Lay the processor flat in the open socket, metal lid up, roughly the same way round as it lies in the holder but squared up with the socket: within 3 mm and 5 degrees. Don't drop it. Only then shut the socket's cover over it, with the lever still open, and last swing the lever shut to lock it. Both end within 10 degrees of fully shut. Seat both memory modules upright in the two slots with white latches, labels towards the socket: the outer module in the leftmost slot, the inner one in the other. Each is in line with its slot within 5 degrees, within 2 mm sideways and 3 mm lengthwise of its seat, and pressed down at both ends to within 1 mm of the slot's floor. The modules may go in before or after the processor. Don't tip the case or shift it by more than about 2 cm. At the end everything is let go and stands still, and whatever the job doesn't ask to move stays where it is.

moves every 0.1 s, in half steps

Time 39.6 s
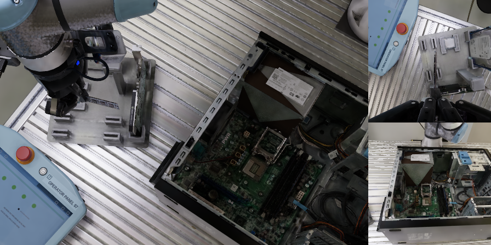C572 R456680319504600500525499597003

R553492460501534502498
R558492458501536502498
R563492457501538502498
R566492455501540502498
R570492454502542503498
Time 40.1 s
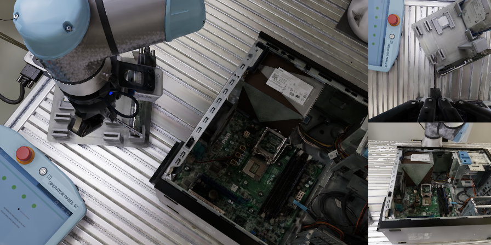C572 R471678309503600500554498584003

R574494456502544503498
R578494458502546503498
R581496461500548503498
R584496461500548503498
R587498462500548503498
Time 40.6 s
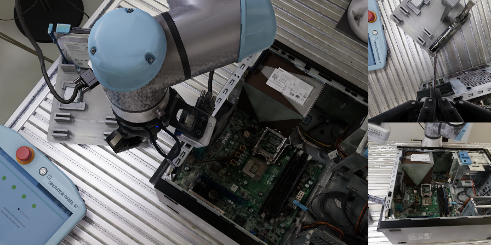C572 R488677300501600500581499559003

R588498463500548503498
R589500468500550503498
R588502473500550503498
R587502476498550501498
R587504479497548502498
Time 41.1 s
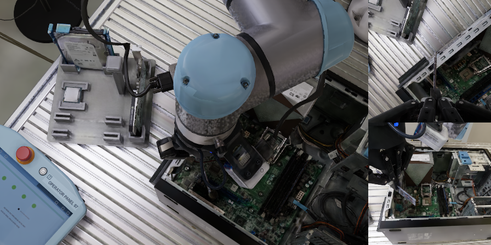C572 R508677294499600500597501524003

R587504482497548502498
R588506483498546501498
R583506487498546501498
R580508489498544501498
R578510493497542502498
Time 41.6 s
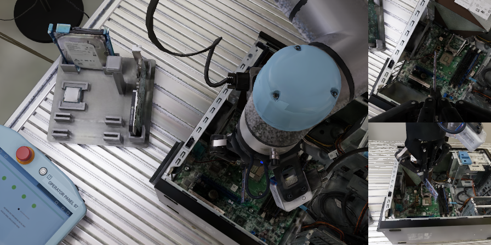C572 R527678291497600499599503488003

R575510496498540501498
R570510497498538501498
R563510497498536501498
R560510500496532501498
R554510502497530500498
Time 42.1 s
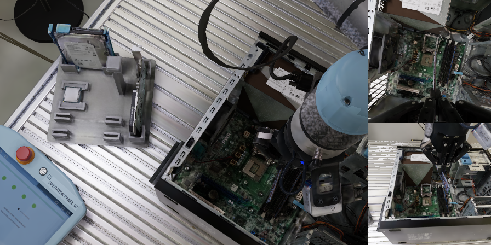C572 R541680290496600498592503461003

R548508501497526500498
R541508501498524501498
R535508503498520501498
R528508504500516500498
R521506501500510500498
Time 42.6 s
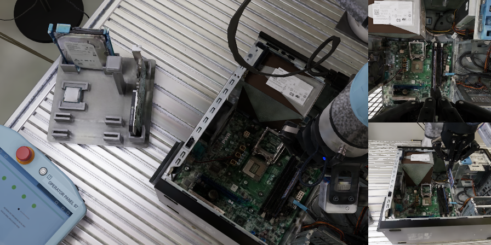C572 R549681291495600497584503446003

R513504500
R507502500
hold
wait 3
R498520497
R491568492
